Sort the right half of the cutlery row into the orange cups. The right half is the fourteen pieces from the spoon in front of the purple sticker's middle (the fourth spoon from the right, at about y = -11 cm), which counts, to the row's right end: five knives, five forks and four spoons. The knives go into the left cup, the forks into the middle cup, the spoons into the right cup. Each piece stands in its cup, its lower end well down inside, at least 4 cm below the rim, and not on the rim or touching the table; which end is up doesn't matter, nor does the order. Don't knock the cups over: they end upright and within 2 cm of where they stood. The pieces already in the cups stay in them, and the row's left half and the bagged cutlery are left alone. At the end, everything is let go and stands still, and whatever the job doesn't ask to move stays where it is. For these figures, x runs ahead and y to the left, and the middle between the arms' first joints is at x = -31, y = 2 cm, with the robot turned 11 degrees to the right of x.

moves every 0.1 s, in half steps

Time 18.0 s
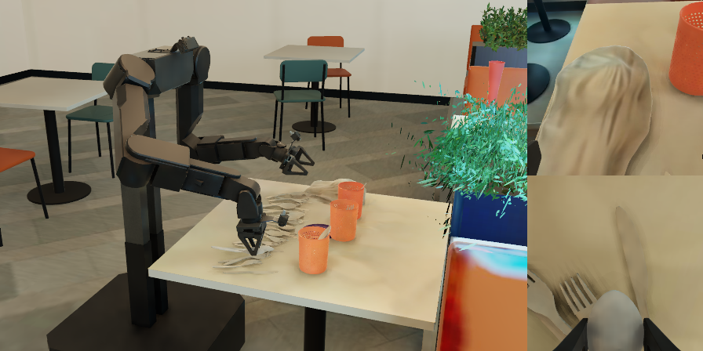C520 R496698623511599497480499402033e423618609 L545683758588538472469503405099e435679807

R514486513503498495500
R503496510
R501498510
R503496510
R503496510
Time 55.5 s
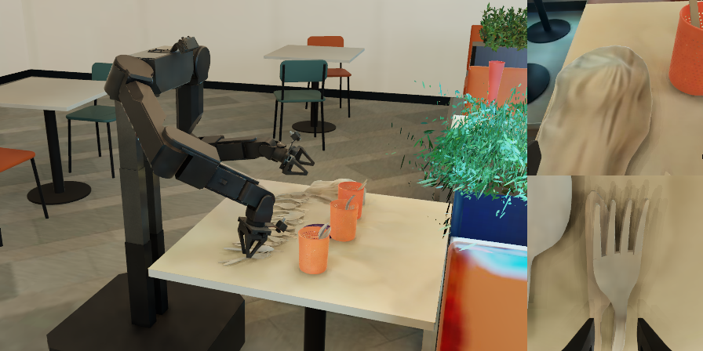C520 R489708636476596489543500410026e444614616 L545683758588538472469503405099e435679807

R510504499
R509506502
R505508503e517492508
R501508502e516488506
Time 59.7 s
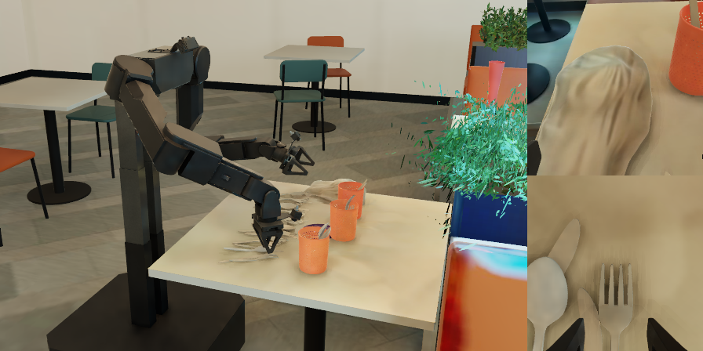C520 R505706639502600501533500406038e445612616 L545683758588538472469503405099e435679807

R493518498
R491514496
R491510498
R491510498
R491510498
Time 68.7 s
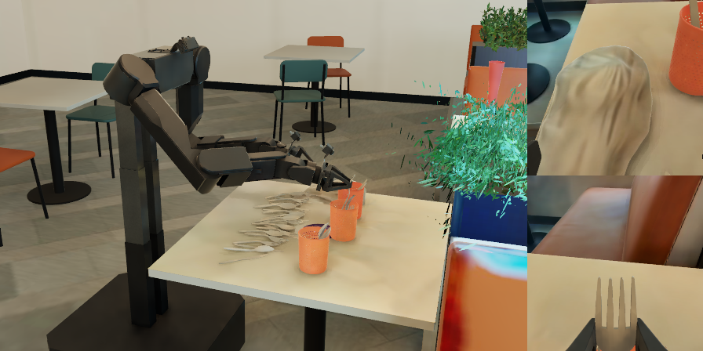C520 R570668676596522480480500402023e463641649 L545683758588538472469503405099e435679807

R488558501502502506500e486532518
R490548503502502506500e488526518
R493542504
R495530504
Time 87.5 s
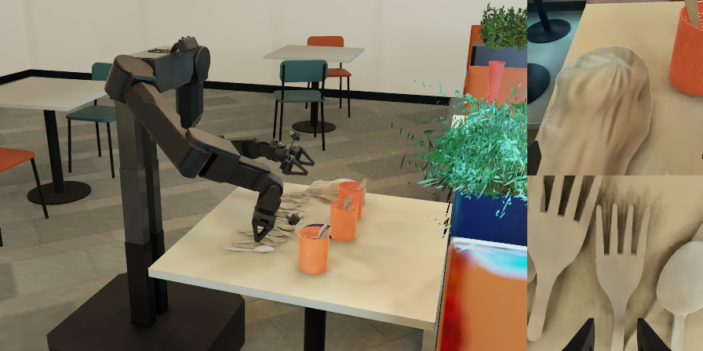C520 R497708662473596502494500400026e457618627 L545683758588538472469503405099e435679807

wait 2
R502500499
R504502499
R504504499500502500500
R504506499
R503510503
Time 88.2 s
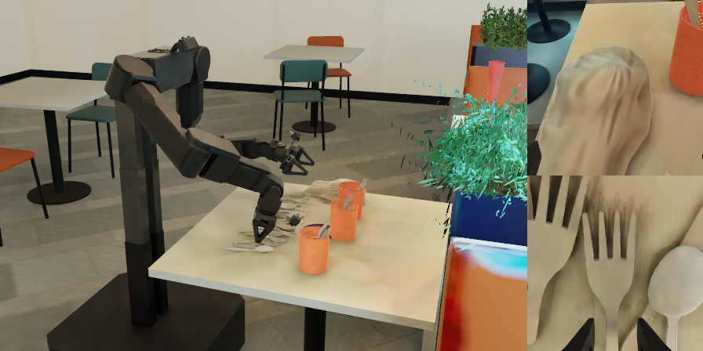C520 R497708661473596501493499400026e458618627 L545683758588538472469503405099e435679807

R502512506e511496509
R498514507e513496509
R495512504
R499510502
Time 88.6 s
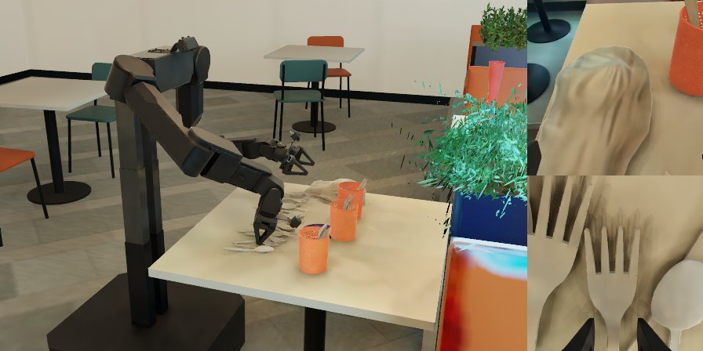C520 R498710661474597501493499400026e459618628 L545683758588538472469503405099e435679807

R497510505
R495512505
R494512508
R493510506503502503495
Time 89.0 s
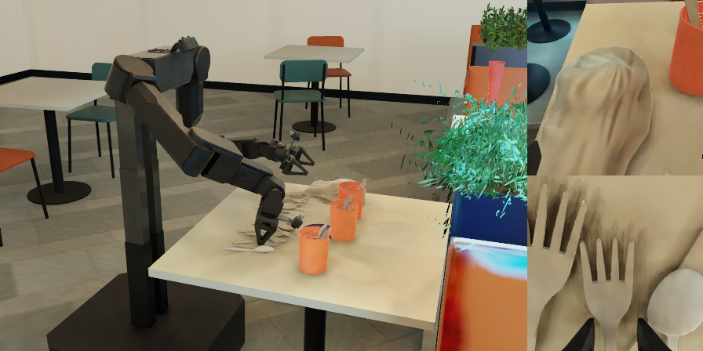C520 R499711661475597501493499400025e459618628 L545683758588538472469503405099e435679807

R493508506503502503495
R493506506501502502491
R492506508501500502491
R493506510502498501492
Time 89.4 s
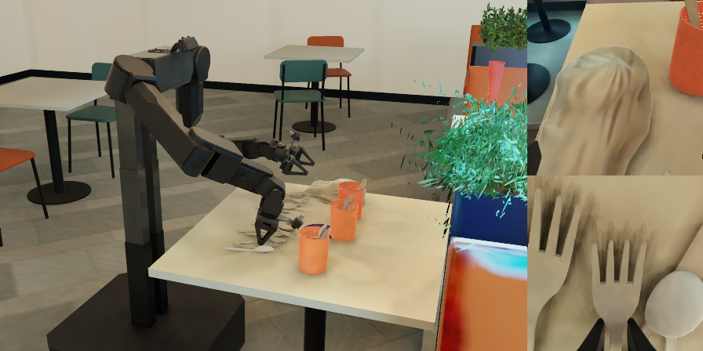C520 R499711660475597501493499400014e459618628 L545683758588538472469503405099e435679807

R492506508502500501494
R491506507501500504495
R493506506501500502495
R493498506502500499506
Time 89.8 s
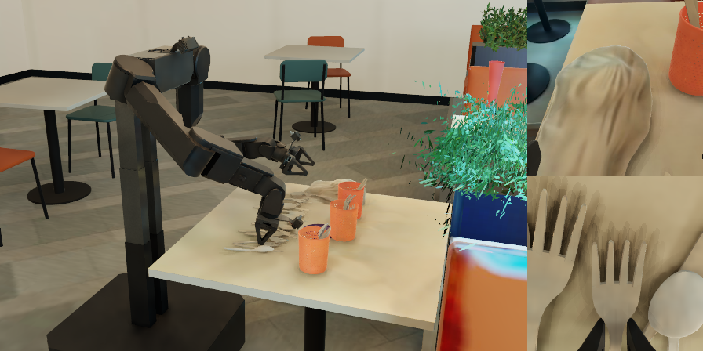C520 R499711661475597501492499400013e459617628 L545683758588538472469503405099e435679807

R493488504
R494454502500500492500e487468477
R501420496499500482500
R519426495500498484500
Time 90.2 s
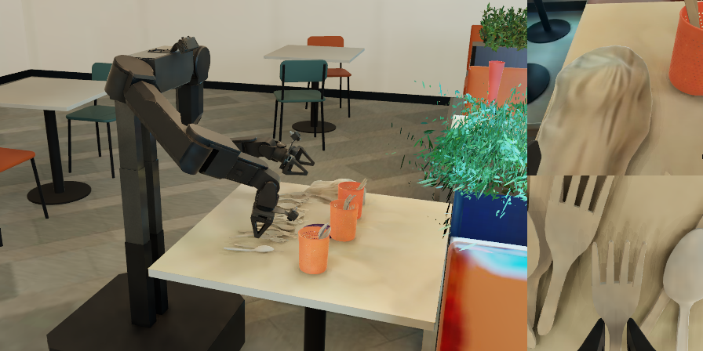C520 R497704663479598502493500400013e458615626 L545683758588538472469503405099e435679807

R539450497499500488500
R540474508498500492500
R540480510498500494500
R539478499498502492500
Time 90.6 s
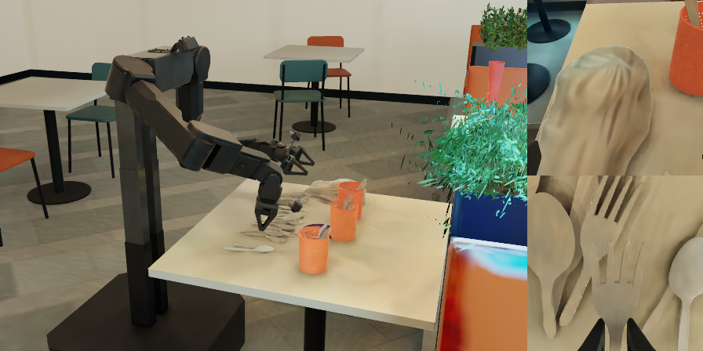C520 R501701666481598502494501400013e459613626 L545683758588538472469503405099e435679807

R538478494498502492500
R531478493498502494500
R534478495498502494500
R532478497498502492500
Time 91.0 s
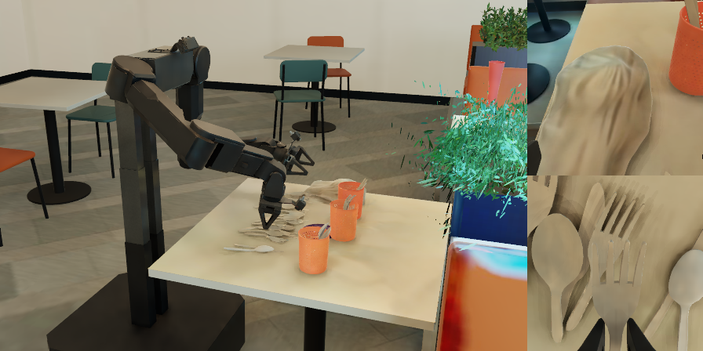C520 R503700667482598502494501400013e461612627 L545683758588538472469503405099e435679807

R532480495498502492500
R526482495
R523482492
R520482490
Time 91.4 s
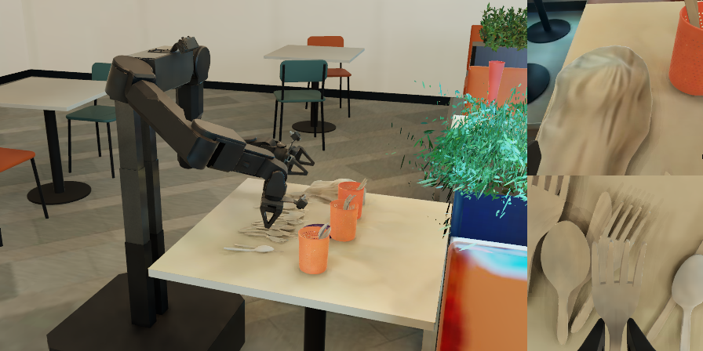C520 R505700668483599502494501400013e461612628 L545683758588538472469503405099e435679807

R520482490
R520482490
R518484491
R514488492
R505494495
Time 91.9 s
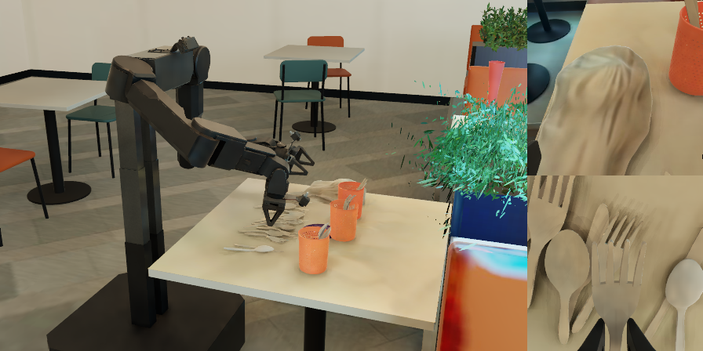C520 R507698667485599502494501400013e462611628 L545683758588538472469503405099e435679807

R503498495
R501498498
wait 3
R516486500498502492500
R534472503497504482500
R557450509496502470500
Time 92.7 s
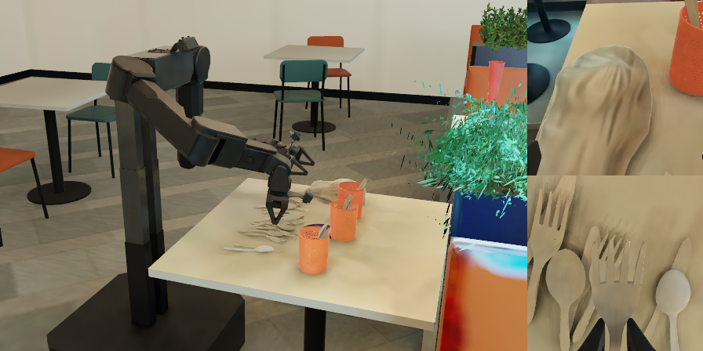C520 R512694665494600499490499401013e462609628 L545683758588538472469503405099e435679807

R567438517496500464500
R573432523497500459500
R573430525496500457500
R573430530494500458500
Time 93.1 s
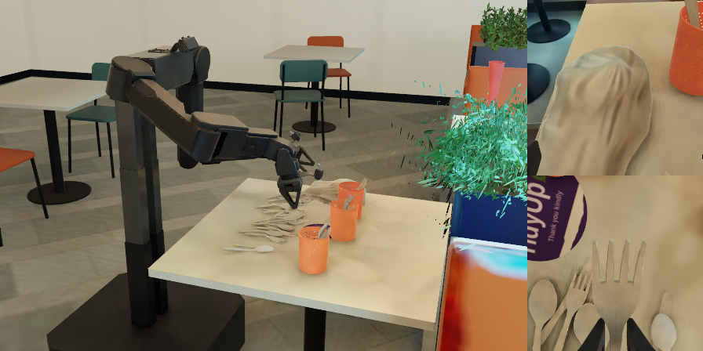C520 R528681666523597494485497401013e462606627 L545683758588538472469503405099e435679807

R576430533494500458500
R576432535496500457500e513512517
R575432531497500459500e513518517
R571446530498500463500
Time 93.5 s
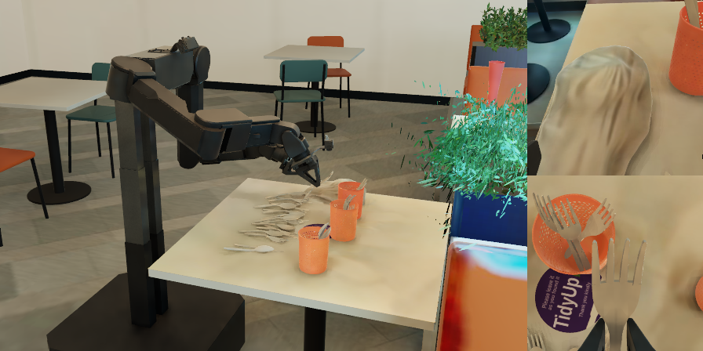C520 R544666668550586489482498402013e465606629 L545683758588538472469503405099e435679807

R566466527497502466500
R565482523498504469500
R563492516497504474500
R555510512496504478500
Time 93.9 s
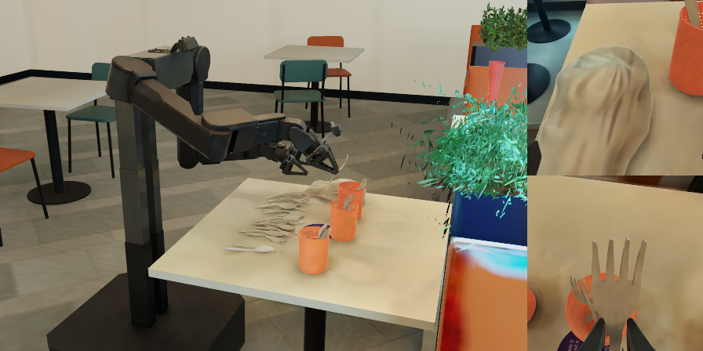C520 R558657672571569486481499402013e469609635 L545683758588538472469503405099e435679807

R551520513497504482500
R541540511498504486500
R536550509499504488500e508554537
R514568506
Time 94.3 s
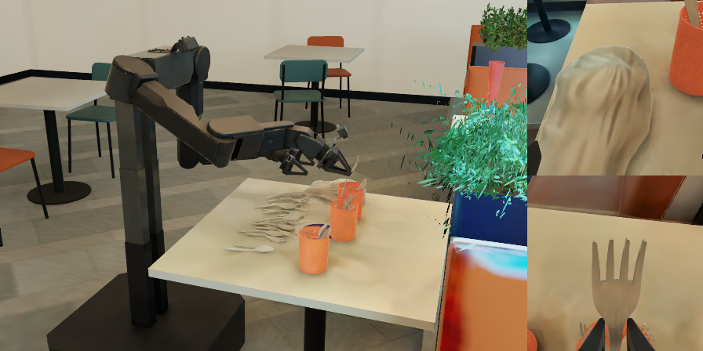C520 R569660674580557483479500402013e472617642 L545683758588538472469503405099e435679807

R499580504
R490574503
R487570504
R488564508
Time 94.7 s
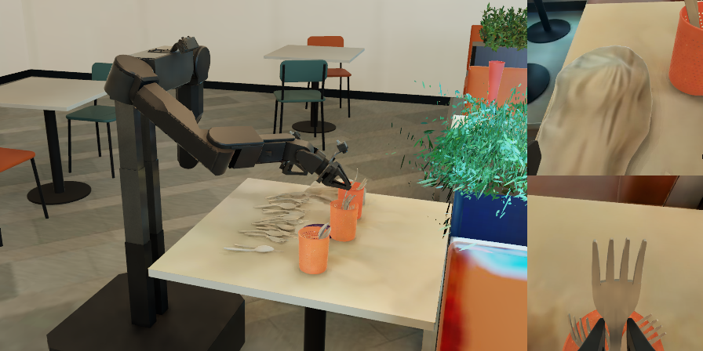C520 R569671674580558482478500402013e471623645 L545683758588538472469503405099e435679807

R486564510
R488554510
R490546509
R492536508
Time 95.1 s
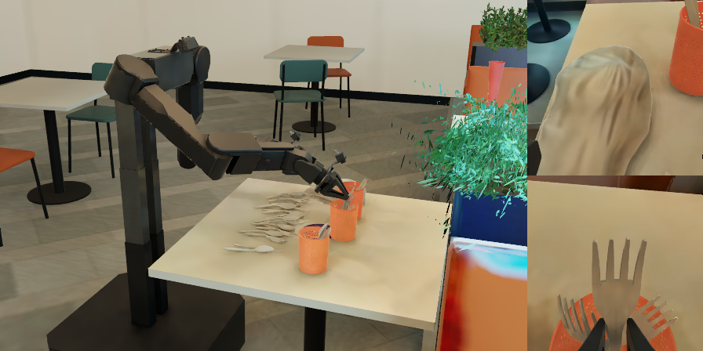C520 R568678674579558482478500403013e470627646 L545683758588538472469503405099e435679807

R492532508
R492524508
R492520508
R494514510
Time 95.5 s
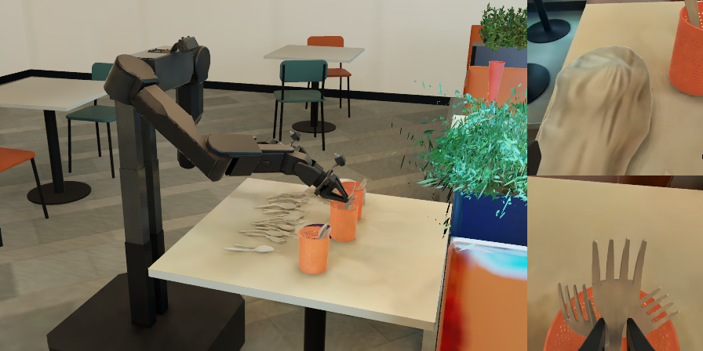C520 R567680674579558482478500403013e470629647 L545683758588538472469503405099e435679807

R494514510
R494514510
R496512509
R497506505
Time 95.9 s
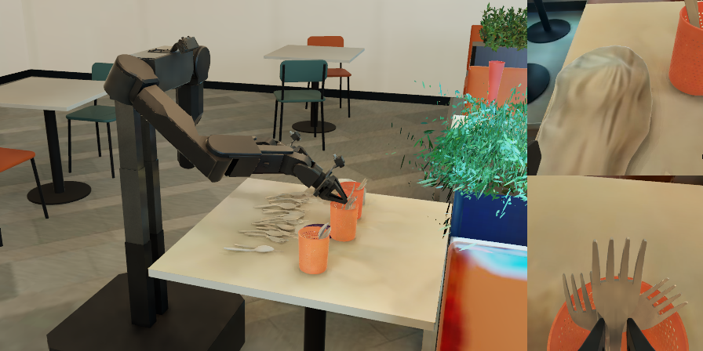C520 R567682675579559482478500402013e469629647 L545683758588538472469503405099e435679807

Re496510501
hold
R499504502
hold
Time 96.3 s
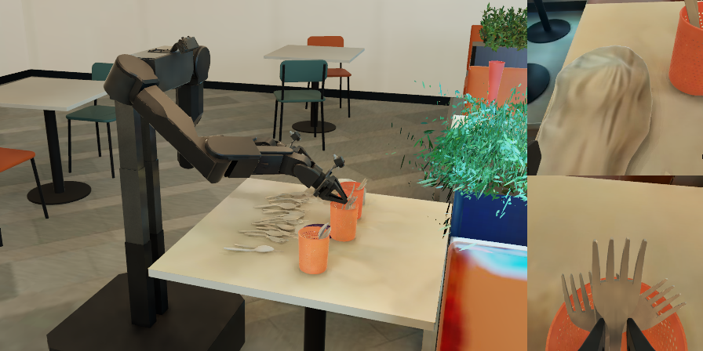C520 R567682675579558482478500402013e469630647 L545683758588538472469503405099e435679807

hold
hold
hold
hold
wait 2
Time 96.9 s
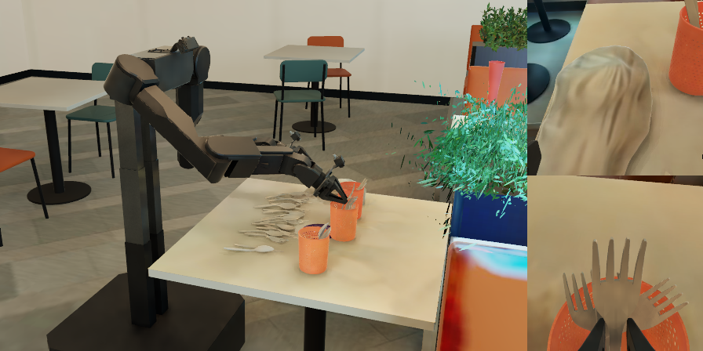C520 R567682675579558482478500402013e469630647 L545683758588538472469503405099e435679807

R500494500500500500514
R500492500500500500510
R478476504501498504516
R454466507500496508510
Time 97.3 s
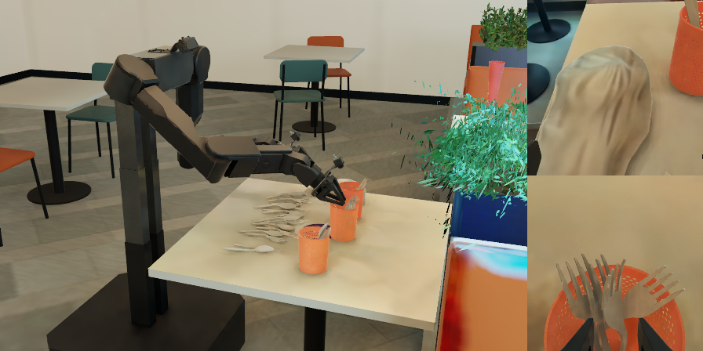C520 R565683675576562481476500403027e469630647 L545683758588538472469503405099e435679807

R430446509501488518516
R415438501500486531511
R410444482501484533509
R403468473502482537505
